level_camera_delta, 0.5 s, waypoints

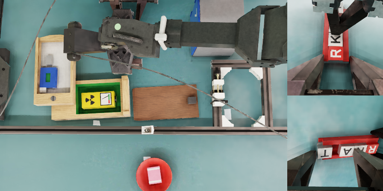R -48 781 271, 10 98 19, 3 -19 98, 49. L -47 791 337, -2 61 -79, -100 0 3, 32. Camera 804, -1 98 18, 100 1 0

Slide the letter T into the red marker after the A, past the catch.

R499500517501499501501 L501505501501499500468
